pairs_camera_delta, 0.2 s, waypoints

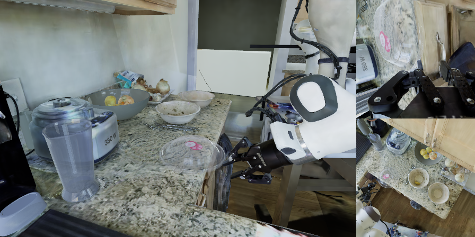R 152 146 626, -67 43 60, 53 85 -2, 38. Camera 384, 0 -93 -37

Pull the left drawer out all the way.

position x=-2 y=+71 z=+24 rotation rx=+4.6 ry=-12.3 rz=+3.0 grip=-3
